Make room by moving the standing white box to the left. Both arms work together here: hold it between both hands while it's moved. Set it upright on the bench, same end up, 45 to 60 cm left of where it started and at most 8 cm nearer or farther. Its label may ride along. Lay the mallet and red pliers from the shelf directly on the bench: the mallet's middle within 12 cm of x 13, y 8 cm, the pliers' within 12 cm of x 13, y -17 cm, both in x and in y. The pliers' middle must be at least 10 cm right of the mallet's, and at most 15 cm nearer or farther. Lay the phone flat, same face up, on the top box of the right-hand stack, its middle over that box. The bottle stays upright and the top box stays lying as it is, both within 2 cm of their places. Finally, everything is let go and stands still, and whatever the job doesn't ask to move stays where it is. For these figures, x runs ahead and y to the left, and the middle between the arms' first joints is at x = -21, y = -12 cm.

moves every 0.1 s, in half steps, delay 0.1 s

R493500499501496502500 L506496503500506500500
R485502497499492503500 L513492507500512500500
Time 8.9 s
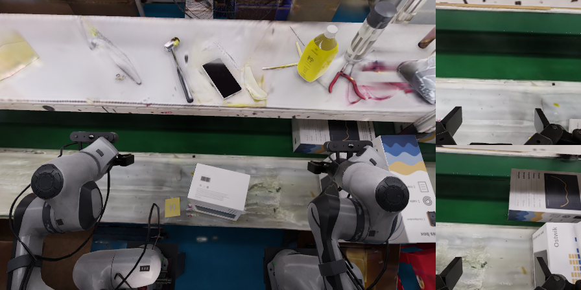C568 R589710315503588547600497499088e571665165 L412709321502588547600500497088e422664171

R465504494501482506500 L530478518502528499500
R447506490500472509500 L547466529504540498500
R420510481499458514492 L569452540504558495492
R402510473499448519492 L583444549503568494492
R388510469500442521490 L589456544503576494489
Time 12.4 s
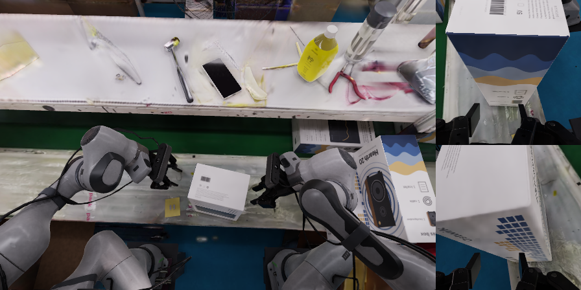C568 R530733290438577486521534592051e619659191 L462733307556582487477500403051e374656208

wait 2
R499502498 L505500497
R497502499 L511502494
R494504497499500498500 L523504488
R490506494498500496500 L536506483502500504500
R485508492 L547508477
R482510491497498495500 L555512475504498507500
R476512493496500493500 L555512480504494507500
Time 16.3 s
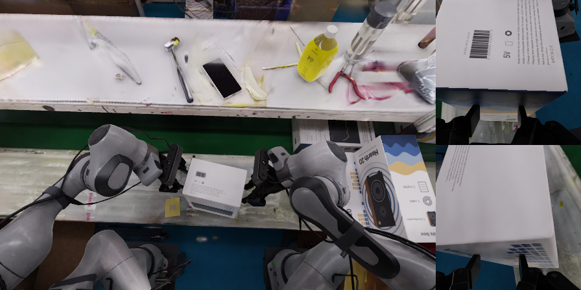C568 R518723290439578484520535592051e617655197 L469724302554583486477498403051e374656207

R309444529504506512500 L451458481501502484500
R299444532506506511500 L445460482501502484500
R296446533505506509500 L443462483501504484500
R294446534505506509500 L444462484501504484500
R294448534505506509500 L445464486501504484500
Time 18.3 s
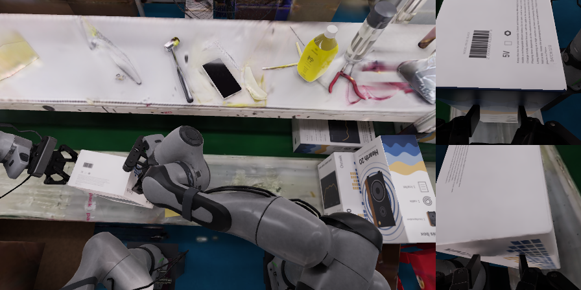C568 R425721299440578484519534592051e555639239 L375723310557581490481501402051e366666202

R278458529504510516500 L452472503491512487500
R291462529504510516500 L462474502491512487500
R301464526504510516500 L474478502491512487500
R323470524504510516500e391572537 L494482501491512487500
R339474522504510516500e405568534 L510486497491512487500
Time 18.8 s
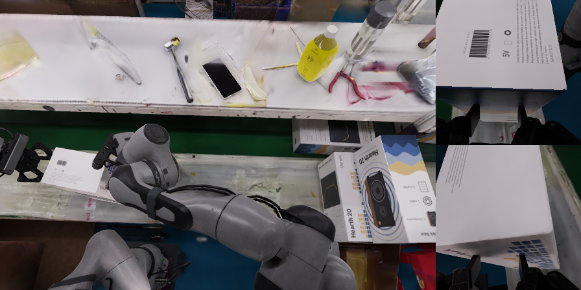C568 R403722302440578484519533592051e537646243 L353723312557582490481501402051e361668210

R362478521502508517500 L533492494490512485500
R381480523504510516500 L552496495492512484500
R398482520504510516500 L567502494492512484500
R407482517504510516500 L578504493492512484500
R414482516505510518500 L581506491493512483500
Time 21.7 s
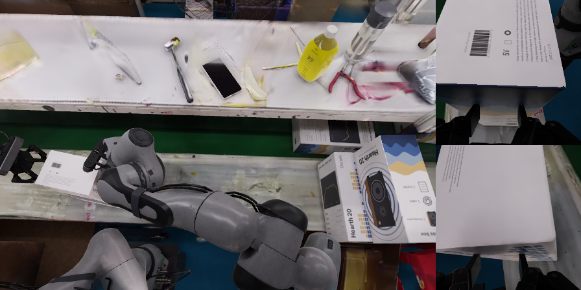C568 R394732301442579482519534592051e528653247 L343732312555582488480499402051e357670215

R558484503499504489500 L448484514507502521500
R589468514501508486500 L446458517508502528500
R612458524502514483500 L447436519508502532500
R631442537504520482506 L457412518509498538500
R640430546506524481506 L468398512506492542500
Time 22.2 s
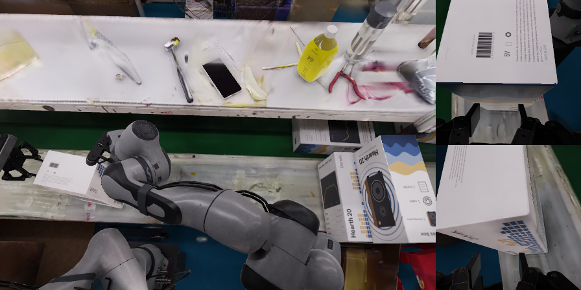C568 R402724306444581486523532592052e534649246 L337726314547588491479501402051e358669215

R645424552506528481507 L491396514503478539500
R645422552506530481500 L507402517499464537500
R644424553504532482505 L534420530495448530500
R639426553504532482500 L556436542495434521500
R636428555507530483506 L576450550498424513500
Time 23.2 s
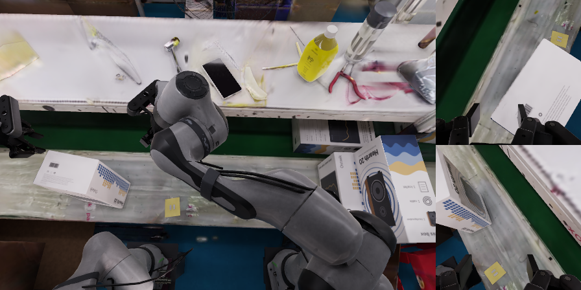C568 R449688333458590511557518580070e561638241 L356695327526596511541499409051e376653210

R615434584507532483506 L586458556498414505500
R610450593507530483500 L586458556498414505500
R608478606504530482507 L585458557498412505500
R605500617504530482500 L585458557500412504500
R601520630504530482506 L583458558500414504500
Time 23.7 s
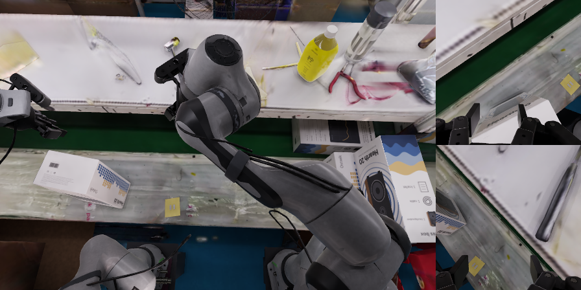C568 R472674348466592519571511570078e565637242 L374684336517597519580498440051e388646210

R597534641504528482500 L580456557502414504500
R596542644503526480505 L569460554502422504500
R595542644501524481500 L558462549502430504500
R580538630501520484505 L538468541504446503500
R565532617500516487500 L523474535504458503500
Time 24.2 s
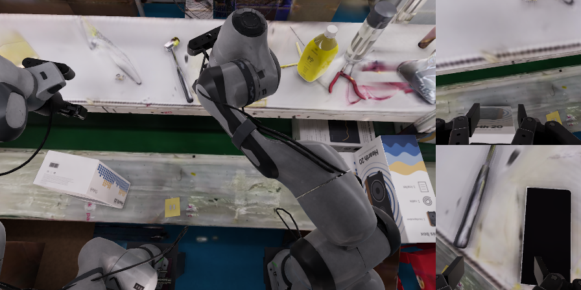C568 R494677372477594525583505556086e561640248 L390677344505597522598499482051e399641214

R542526591501512488500 L507484526505472502500
R523522569500508491500e468528555 L498490517504482500500
R506518545501504493500e480520540 L493492513504488500500
R494514528 L494492510504492500500
R493512517 L496492509504492500500
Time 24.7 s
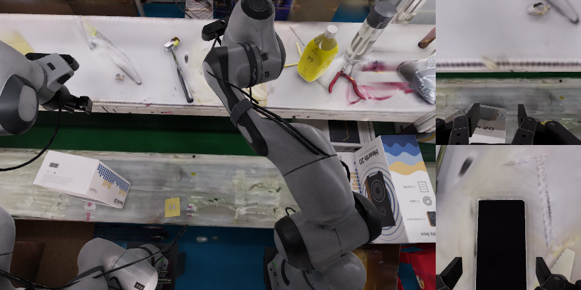C568 R503680385483595527587502549089e555643257 L393675347502598522600500493051e402640216

R494512510 L497494511504494500500
R493514508 L498496510505494502500
R496516509 L498498510
R498514508 L501500506
R500512509
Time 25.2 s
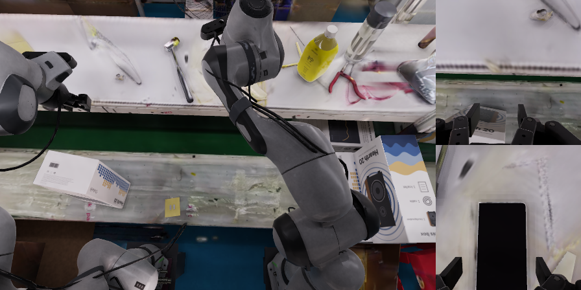C568 R502680386483595527587501550089e555644258 L392674348501597524600500496051e403639216

R501506506
L499504498
R502496499 L499504498
R501494497 L498504496
R501496497 L501502497
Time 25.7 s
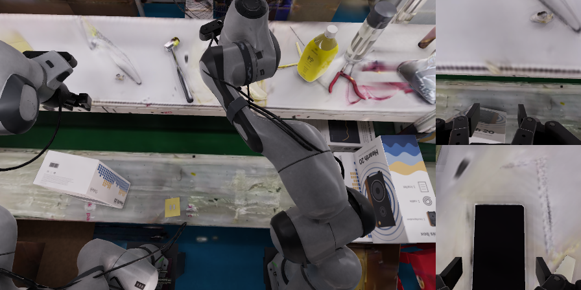C568 R502682387485595527587499550089e554645259 L392674348501597524600500497051e403639216

R500498496
R500500496
R500502496
hold
hold
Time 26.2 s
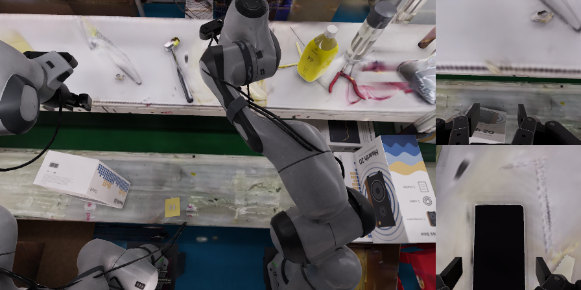C568 R502681387485595527587500549089e554645259 L392674348501597524600500497051e403639216

hold
hold
hold
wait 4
R501504497
R499508498
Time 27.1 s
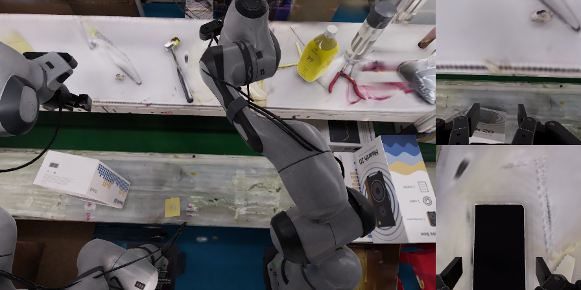C568 R502681387485595527587500549089e554645259 L392674348501597524600500497051e403639216

R496516502
R494522506
R492526506
R491526509
R494524510
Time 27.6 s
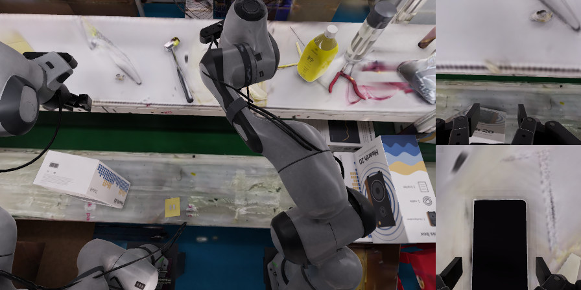C568 R502685386486596525587500549089e554645259 L392674348501597524600500497051e403639216

R496520509
R496518509
R498518508
R498520508
R498520508
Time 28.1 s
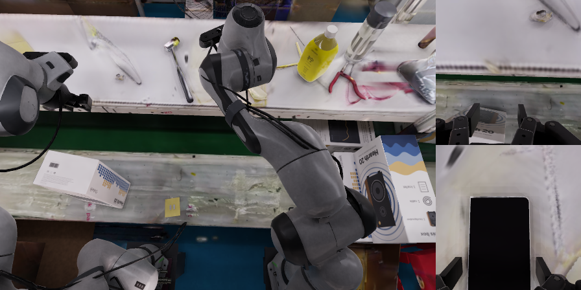C568 R502689386486596525587500549089e554644258 L392674348501597524600500496051e403639216

R497516506
R497512506
R498506508
R498500508
R498498510
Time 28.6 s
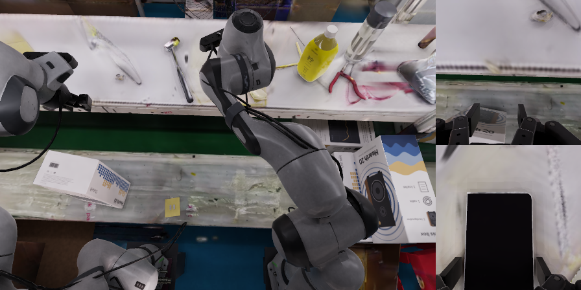C568 R502693386486596525587500549089e554644258 L392674348501597524600500496051e403639216

R498498510
R497498511
R498498508
R498498505
hold
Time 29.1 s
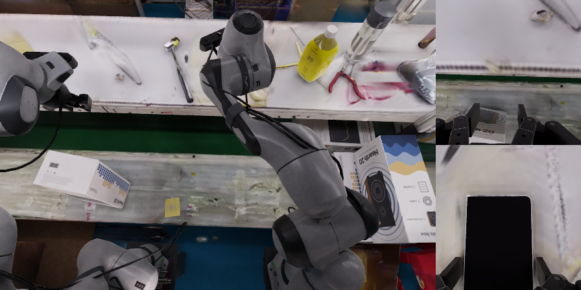C568 R502693387485595526587500549089e555644258 L392674348501597524600500496051e403639216

hold
hold
hold
R503498501500500500493
R503496501500500500493
R502494499500500500487
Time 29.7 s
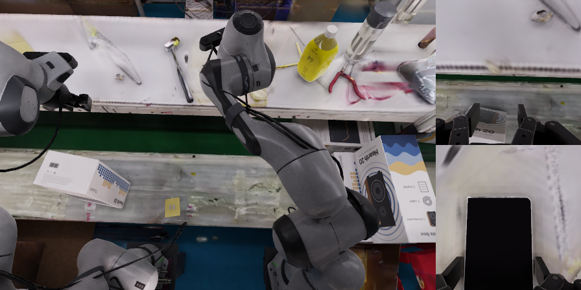C568 R501692387485595527587500549084e555644257 L392674348501597524600500496051e403639216

R503498501500500500492
R500498500500500500460
R500498500500500500460
R500494500500500500460
R500490500500500500460
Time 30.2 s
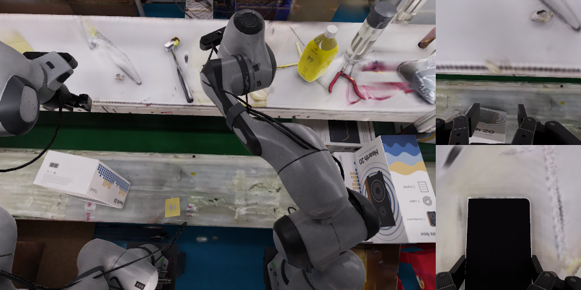C568 R502691387485595527587500549076e555644257 L392674348501597524600500496051e403639216

R501474493
R500458487
R499440473
R498426462
R501430463
R501438468
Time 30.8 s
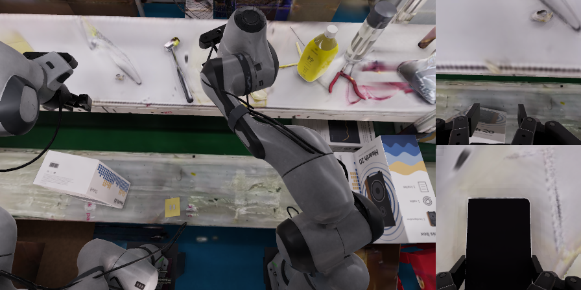C568 R501686384484595528587500549076e556643255 L392674348501597524600500496051e403639216

R501460481
R502476490
R500486496
R499490498
R497490499
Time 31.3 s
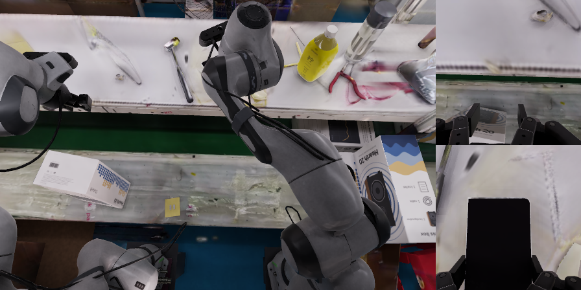C568 R502681381484595528587500550076e558641253 L392674348501597524600500496051e403639216

R497488499
R498488501
R497490504
R497496506
R498500508
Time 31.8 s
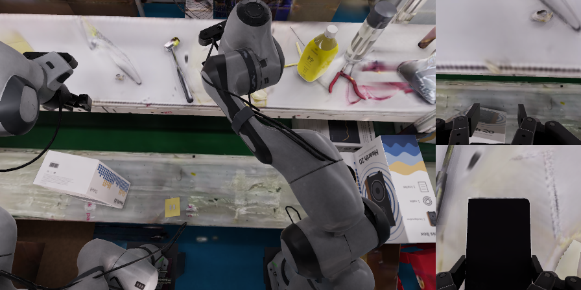C568 R502679380484595527587500549076e558642253 L392674348501597524600500496051e403639216

R499504507
R501504506
R504502503
R505500502
R504498500
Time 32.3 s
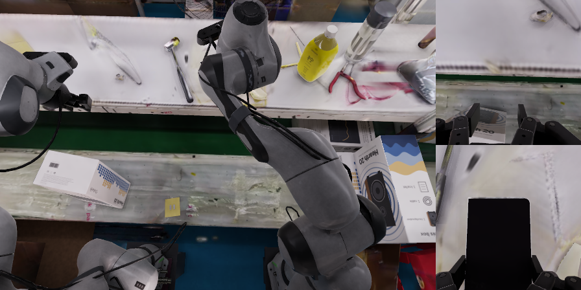C568 R501680381485595527587500549076e557642254 L392674348501597524600500497051e403639216

R502498499
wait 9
R509500491
R519500485
R548500470498502501490
R574502456498506501490
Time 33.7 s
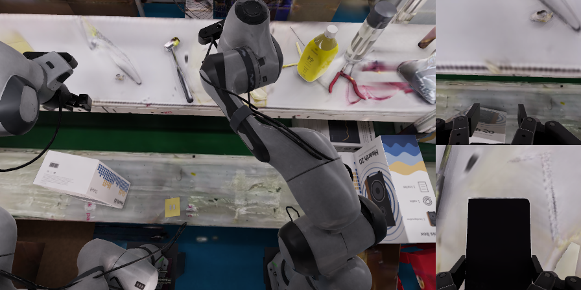C568 R502679381485595527587500549076e558642253 L392674348501597524600500497051e403639216

R609504436500508500490
R632506421501512502490
R647508406502514504490
R651510400503514505490
R651514397503514505490
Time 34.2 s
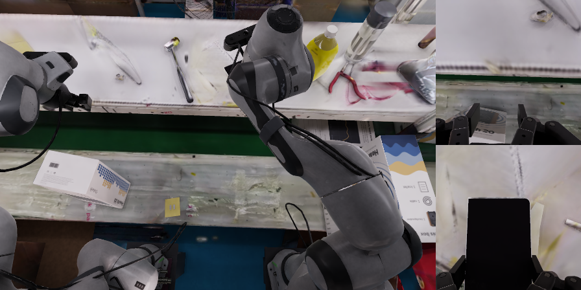C568 R523678372489596527590498543076e571638242 L392674348501597524600500497051e403639216

R650518398506514506490
R646520400506514506490
R643520402507514505490
R641518403507514505490
R639516404506514503490e575536372
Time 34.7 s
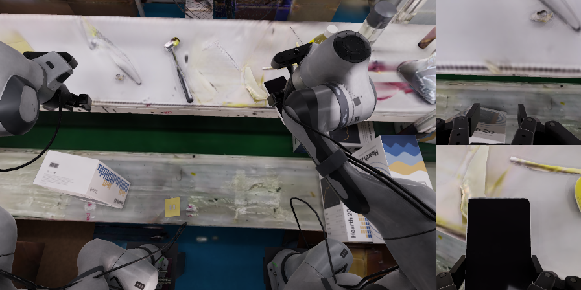C568 R553678355491596528594499535076e591638223 L392674348501597524600500497051e403639216

R639516404506514503490e563542376
R641516403505514502490
R644516404504512500490
R644516405504510500490
R645520410503510501490
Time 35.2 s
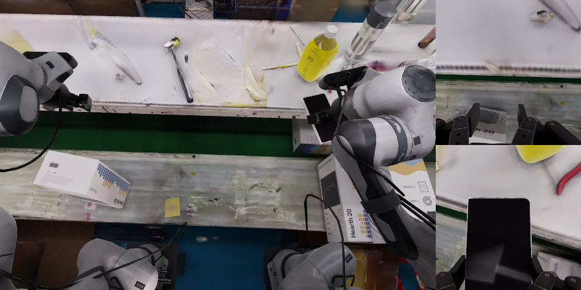C568 R581678339493595531597500523076e601644202 L392674348501597524600500497051e403639216

R647526415503508501490
R646536420502508499490
R646542425502508499490
R644552430500508500490
R644558435500508500490e496536446
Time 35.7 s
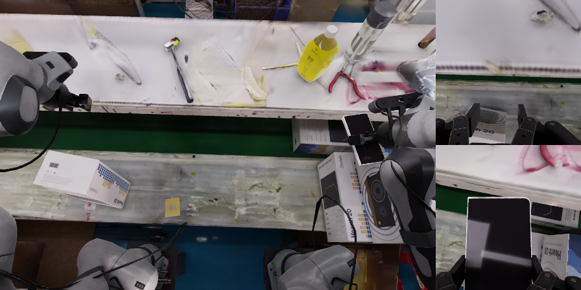C568 R611681323496595532599499514076e604653187 L392674348501597524600500497051e403639216

R643562438498508501490e494530455
R644564439498508501490
R644562442500508500490
R641562446500508500490
R623560455502506499490
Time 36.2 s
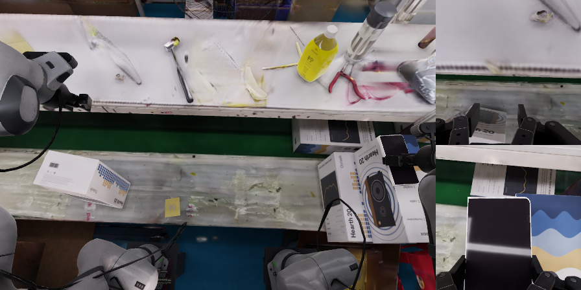C568 R639691309498595530600501505076e603658179 L392674348501597524600500497051e403639216

R608558465502506499490
R581552482
R560550493
R534544505
R519542510504498495490
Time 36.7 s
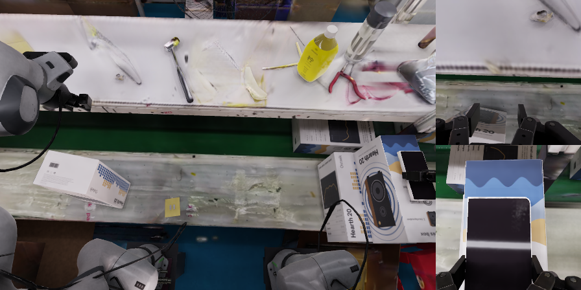C568 R656701301498596529600502500076e604661176 L392674348501597524600500497051e403639216

R507536514504496495490e496498500
R505532513504496495490
R505528513504496498490
R507524512
R509520513
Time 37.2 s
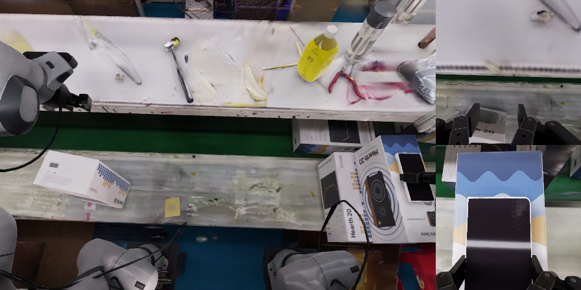C568 R657705301499596529600502500076e603661175 L392674348501597524600500497051e403639216

R509516513
R507514514504496495490
R507512514504496495490
R507512512503496496490
R506512508
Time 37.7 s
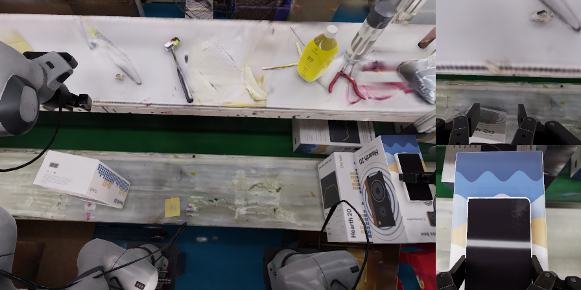C568 R657706301499595530600501500076e603661175 L392674348501597524600500497051e403639216

R507508505
R506506503
R503504501
R503504501
R500504500
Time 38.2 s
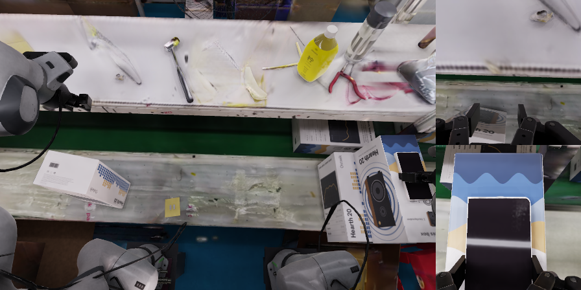C568 R658707302499595531600500502076e603661176 L392674348501597524600500497051e403639216

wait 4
R500502500500502500514 L506502503
R500502500500502500512 L514502509500498500500
R500502500500502500512 L535504522500496500500
R500502500500502500506 L553504535502492499500
R497492499 L578504554502488499500
